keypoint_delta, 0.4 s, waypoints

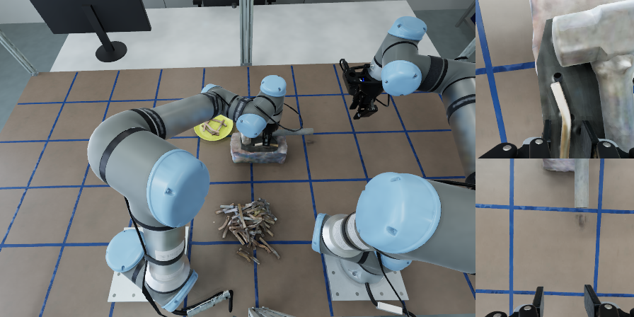R 388 688 570, -3 100 1, -7 -1 100, 42. L 92 845 551, 0 100 0, 17 0 99, 31. Camera 975, -2 87 49, 100 3 0

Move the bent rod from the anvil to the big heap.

R500500500500500496500500505 L500499500495500469505499530
